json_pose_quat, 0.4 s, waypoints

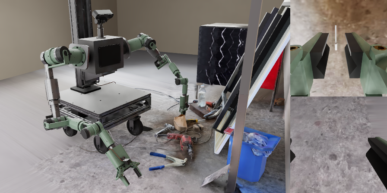R 735 -433 200, 74 0 -67, -1 -100 -1, 75. L 333 688 58, -1 0 -100, -5 -100 0, 18. Base. Camera 1439 -1205 1028, -60 72 -34, 77 64 0
{"right": {"position": [0.735, -0.433, 0.200], "rotation": [0.001, -0.913, 0.006, -0.408], "gripper": 0.075}, "left": {"position": [0.333, 0.688, 0.058], "rotation": [0.000, 1.000, -0.024, -0.007], "gripper": 0.018}, "base": [0.000, 0.000, 0.000]}

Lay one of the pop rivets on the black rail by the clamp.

{"right": {"rotation": [0.002, -0.913, 0.006, -0.408]}, "left": {"position": [0.314, 0.692, 0.017], "rotation": [-0.001, 0.999, -0.037, -0.001], "gripper": 0.020}}
